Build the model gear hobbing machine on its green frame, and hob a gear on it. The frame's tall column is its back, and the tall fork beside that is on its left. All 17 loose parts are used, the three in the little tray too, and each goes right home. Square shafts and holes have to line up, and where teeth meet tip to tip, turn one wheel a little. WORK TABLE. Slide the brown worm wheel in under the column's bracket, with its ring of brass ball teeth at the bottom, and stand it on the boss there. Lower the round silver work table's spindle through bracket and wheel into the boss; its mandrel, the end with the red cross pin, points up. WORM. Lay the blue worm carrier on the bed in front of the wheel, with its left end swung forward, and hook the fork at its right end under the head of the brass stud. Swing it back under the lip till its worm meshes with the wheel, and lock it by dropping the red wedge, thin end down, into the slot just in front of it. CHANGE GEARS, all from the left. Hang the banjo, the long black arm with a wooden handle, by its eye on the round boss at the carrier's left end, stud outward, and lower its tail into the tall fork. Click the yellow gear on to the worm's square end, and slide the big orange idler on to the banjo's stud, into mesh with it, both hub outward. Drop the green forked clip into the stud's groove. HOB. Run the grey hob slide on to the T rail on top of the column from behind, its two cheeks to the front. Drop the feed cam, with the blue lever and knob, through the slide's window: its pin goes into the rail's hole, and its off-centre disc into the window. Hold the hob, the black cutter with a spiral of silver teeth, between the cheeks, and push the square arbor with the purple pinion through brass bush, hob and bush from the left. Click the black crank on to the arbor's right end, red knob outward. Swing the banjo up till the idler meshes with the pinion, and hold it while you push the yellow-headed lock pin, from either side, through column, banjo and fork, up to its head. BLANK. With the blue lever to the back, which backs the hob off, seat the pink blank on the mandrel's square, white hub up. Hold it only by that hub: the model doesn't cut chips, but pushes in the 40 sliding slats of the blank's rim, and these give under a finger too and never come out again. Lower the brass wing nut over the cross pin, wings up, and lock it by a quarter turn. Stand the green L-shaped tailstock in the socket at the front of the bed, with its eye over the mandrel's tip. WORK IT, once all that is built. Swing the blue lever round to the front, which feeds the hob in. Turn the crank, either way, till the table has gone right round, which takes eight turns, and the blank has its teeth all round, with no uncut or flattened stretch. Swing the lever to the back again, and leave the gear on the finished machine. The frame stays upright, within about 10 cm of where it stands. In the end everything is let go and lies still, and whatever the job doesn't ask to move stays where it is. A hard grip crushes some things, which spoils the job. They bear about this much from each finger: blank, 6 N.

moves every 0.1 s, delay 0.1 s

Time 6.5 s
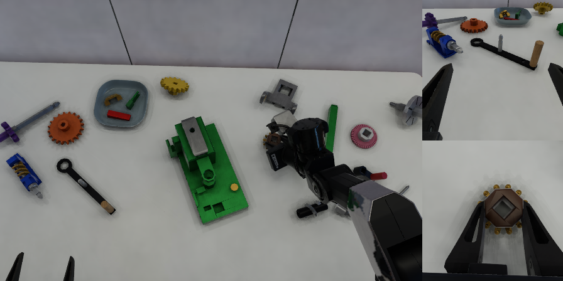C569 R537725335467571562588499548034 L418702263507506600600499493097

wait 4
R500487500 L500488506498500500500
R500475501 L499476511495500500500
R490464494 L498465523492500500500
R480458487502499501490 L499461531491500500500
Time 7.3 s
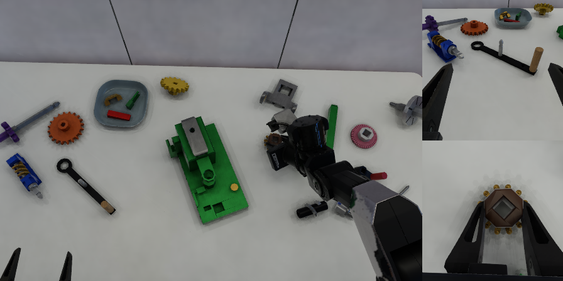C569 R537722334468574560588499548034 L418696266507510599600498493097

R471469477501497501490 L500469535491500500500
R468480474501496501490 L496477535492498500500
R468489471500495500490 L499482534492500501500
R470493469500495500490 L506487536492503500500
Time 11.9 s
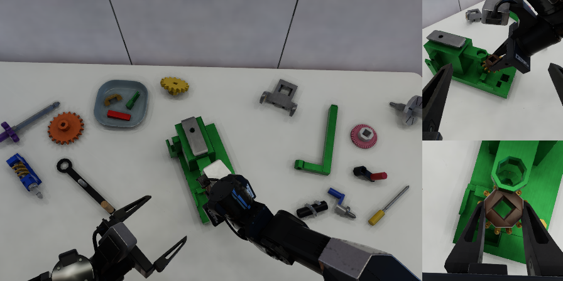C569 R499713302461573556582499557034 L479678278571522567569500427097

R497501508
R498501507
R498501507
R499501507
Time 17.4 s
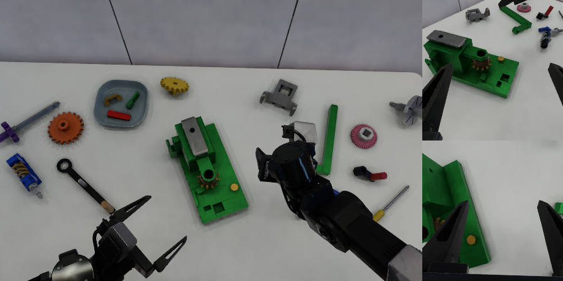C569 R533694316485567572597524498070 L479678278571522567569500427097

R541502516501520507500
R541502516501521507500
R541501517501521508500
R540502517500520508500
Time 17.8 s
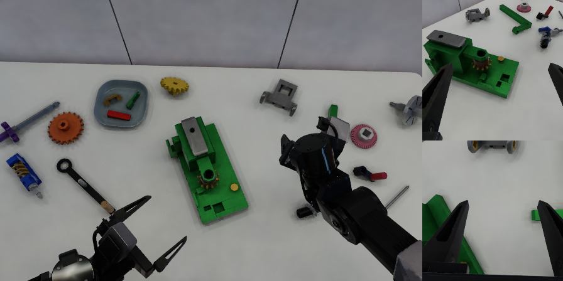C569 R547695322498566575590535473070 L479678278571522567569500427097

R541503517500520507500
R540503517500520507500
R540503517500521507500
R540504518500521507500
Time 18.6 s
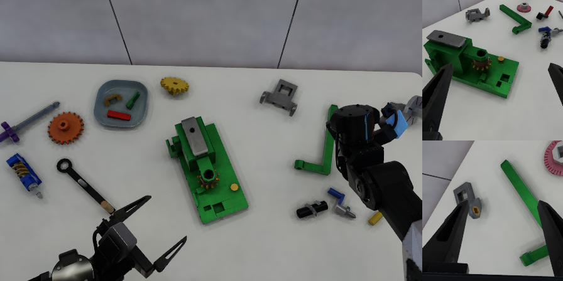C569 R573695333522567571554553434070 L479678278571522567569500427097

R543507518499520507500
R543509517499520506500
R543510516499520506500
R530509510499513504500
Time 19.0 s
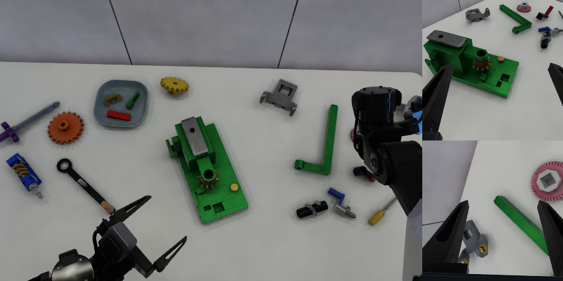C569 R587696338532569564529558423070 L479678278571522567569500427097

R531510509499513504500
R536510509499516506500
R529508508499512504500
R532511507499513504500
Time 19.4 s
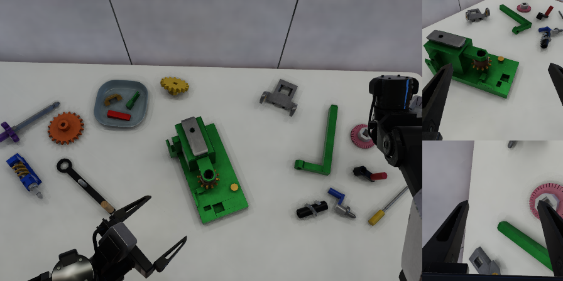C569 R598698342539572558510559420070 L479678278571522567569500427097

R536513506500516505500
R531511506500513504500
R529513504499511503500
R527513503500510503500
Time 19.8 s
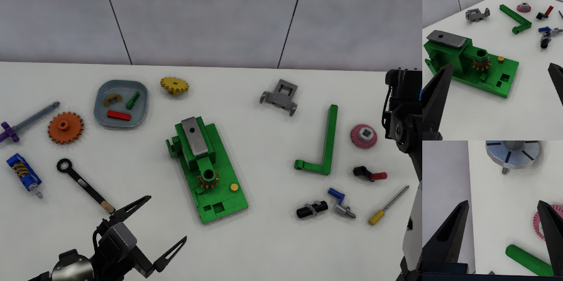C569 R607701344543574552493560420070 L479678278571522567569500427097

R526513503500510503500
R523511502500509502500
R516508502499505501500
R513509501499504501500
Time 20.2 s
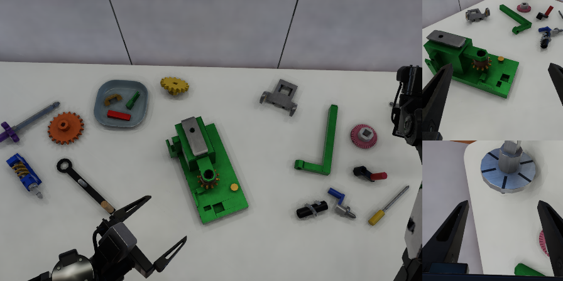C569 R615704345547575548483560422070 L479678278571522567569500427097

R511509501500503501500
R510509501500503501500
R509507501
R509508501500503501500
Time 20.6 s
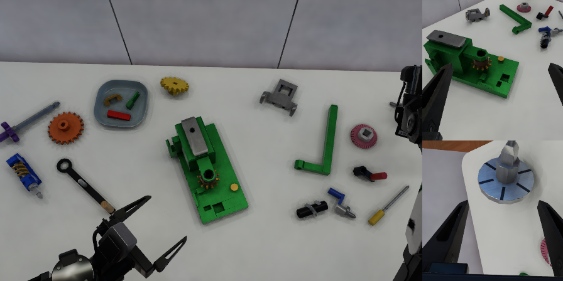C569 R618706345548575546479560423070 L479678278571522567569500427097

R509508501500503501500
R508507501
R506505500
R504503500
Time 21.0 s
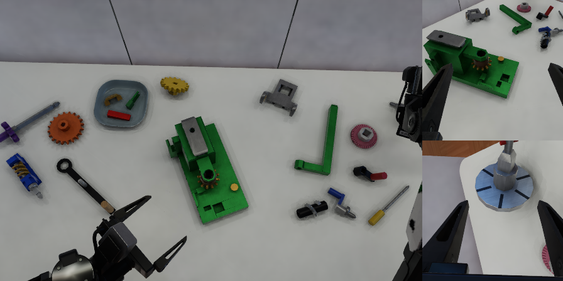C569 R619708345548575545477560423070 L479678278571522567569500427097

R503502500
R503501500
R503501500
R503501500
hold
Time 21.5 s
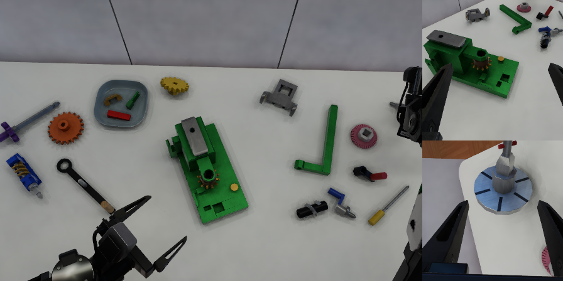C569 R620708345548575544477560423070 L479678278571522567569500427097

hold
hold
hold
R504501502498500507486
R508502504496500514486
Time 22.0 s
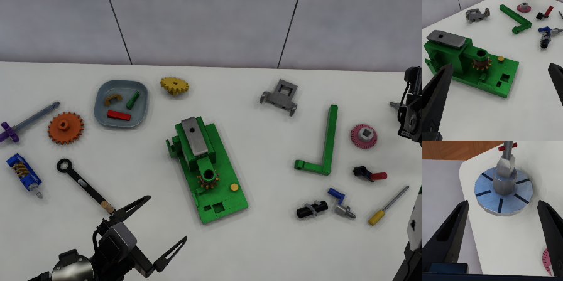C569 R620709345546577544476559423067 L479678278571522567569500427097

R514501504496501516492
R516505501496502516500
R516510498496503517500
R516512498496503517500
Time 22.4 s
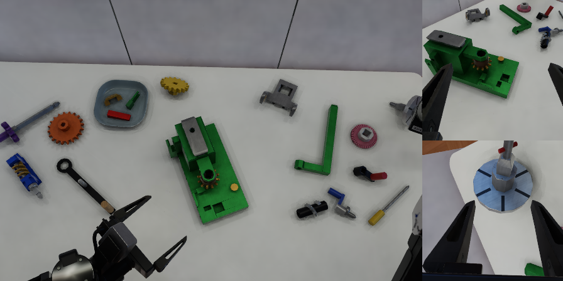C569 R622708346527587541464549420057 L479678278571522567569500427097

R514517502497502510500
R513522507498502503500
R506524506
R503517506
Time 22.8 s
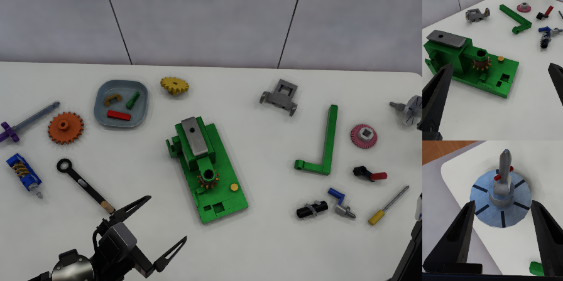C569 R626712347517591539457542420057 L479678278571522567569500427097

R502511505
R501508504
R501508504
R501507504
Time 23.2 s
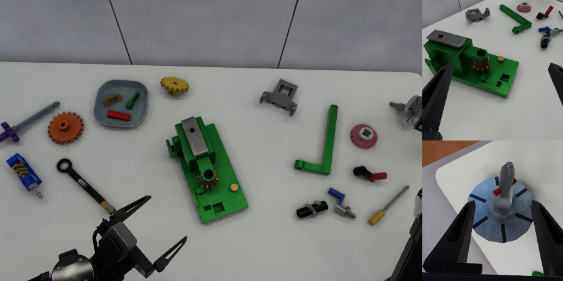C569 R627716348517591538457542420057 L479678278571522567569500427097

R501508503
R501507503
R500504501500500501460
R500501501500500501460
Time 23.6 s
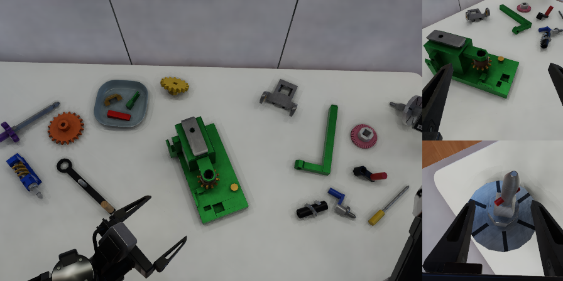C569 R627719349517591538457542420050 L479678278571522567569500427097

R500500500500500500460
R500501500500500500474
R500499500500500500474
R500499499500500500474
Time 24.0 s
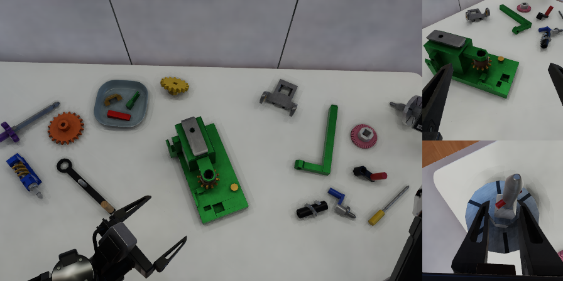C569 R627719350516591539457542420027 L479678278571522567569500427097

hold
hold
hold
hold
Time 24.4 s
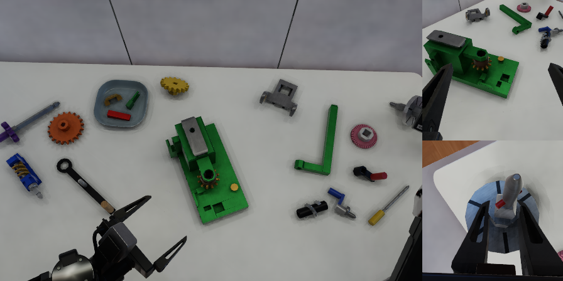C569 R627719350516591539457542420027 L479678278571522567569500427097

R495489496500499499490
R489479492500497498490
R476474497502490495490
R467472504505485493490
R468474507506487494490
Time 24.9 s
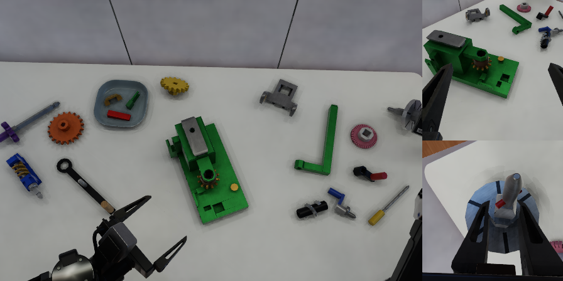C569 R624717347516592537463540416027 L479678278571522567569500427097

R466474505506487494490
R464475504507484492490
R469478503506487494490
R466476501506487494490
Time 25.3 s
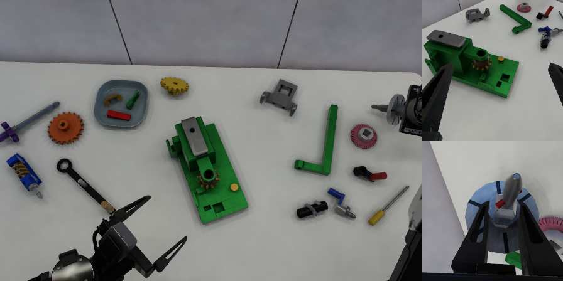C569 R613712348515589543482545412027 L479678278571522567569500427097

R463474501507485492490
R468479500506488494490
R465477498506486494490
R464477496507484492490
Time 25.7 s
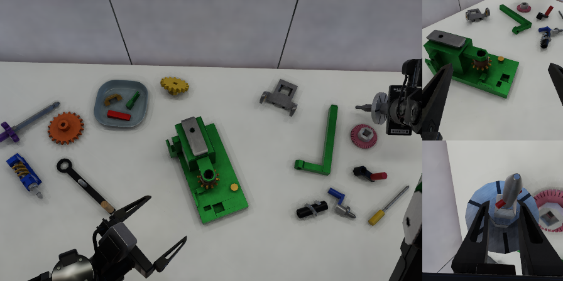C569 R602708348514586548501549413027 L479678278571522567569500427097

R469480496506488494490
R467479494507487495490
R464478492508484493490
R470481492506488494490
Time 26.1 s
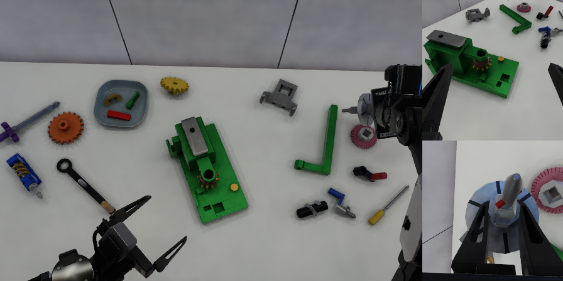C569 R592705345512583554521551417027 L479678278571522567569500427097

R468479492507487494490
R464479491508484493490
R470483492506488495490
R469481491507487495490
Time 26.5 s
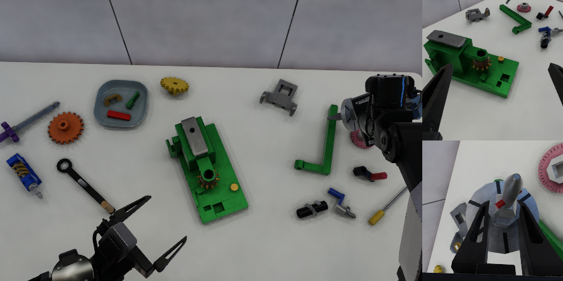C569 R581702342509580559539552424027 L479678278571522567569500427097

R465481490508484493490
R471484491506488495490
R469482490507487495490
R466482489508484493490
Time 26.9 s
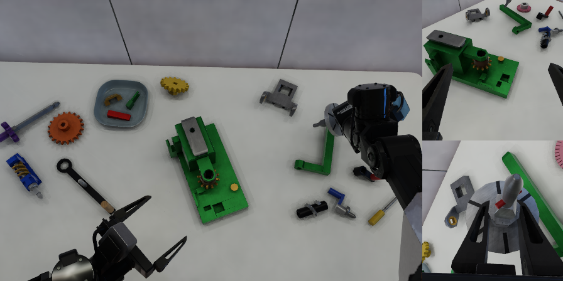C569 R572699338505577564555551434027 L479678278571522567569500427097

R473485491506488496490
R470483491506487496490
R466482490507484493490
R473485492506488496490
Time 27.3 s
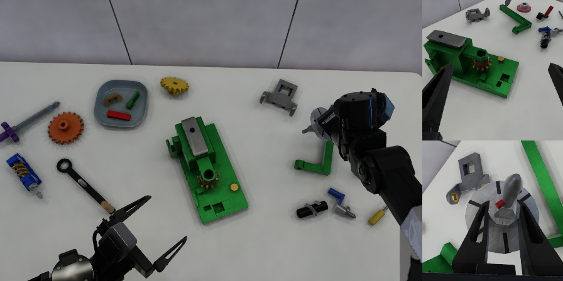C569 R563697335500574568570548448027 L479678278571522567569500427097

R470484491506488496490
R466483489507484494490
R472486492505488496490
R470485491505487497490
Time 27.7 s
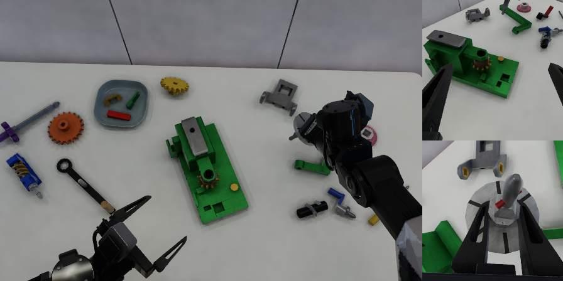C569 R553694331493571570582544463027 L479678278571522567569500427097

R466483490506484494490
R472485493506488496490
R470484492506488496490
R466483491507484494490
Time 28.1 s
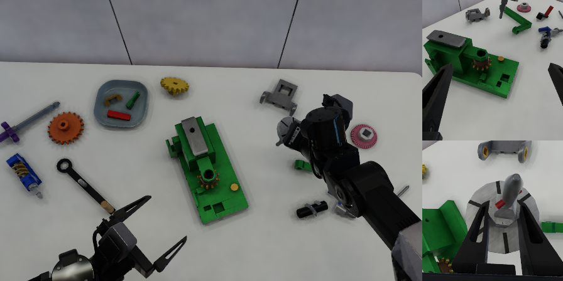C569 R544692328487570571590538479027 L479678278571522567569500427097

R471484492505488497490
R470484492505488497490
R465483490506484494490
R471486492505488496490
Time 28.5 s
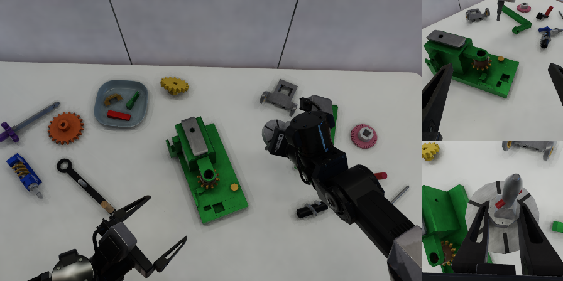C569 R534689325480568571595531497027 L479678278571522567569500427097

R469487491505488497490
R465486489506485494490
R470487491505488496490
R469488489505487497490
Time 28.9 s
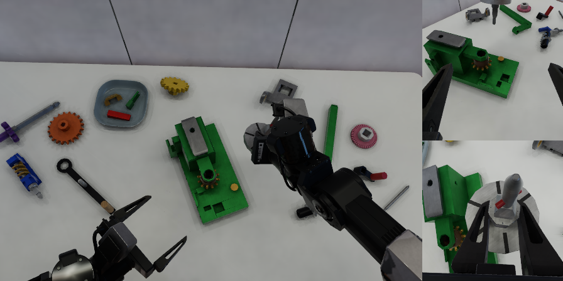C569 R524685322473566570596523514027 L479678278571522567569500427097

R466488486505485494490
R471489488505488497490
R469489487505487497490
R467490484506485495490
